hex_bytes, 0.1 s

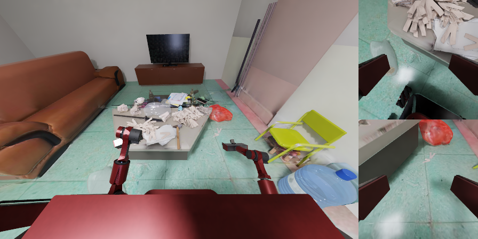R 433 769 537, 1 67 74, 100 -1 0, 91. L -351 612 444, -23 88 42, 88 0 48, 92. Base. Camera 808, -1 66 75, 100 1 0

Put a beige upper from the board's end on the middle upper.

8008008008008008000188008008008008008000138408017E0
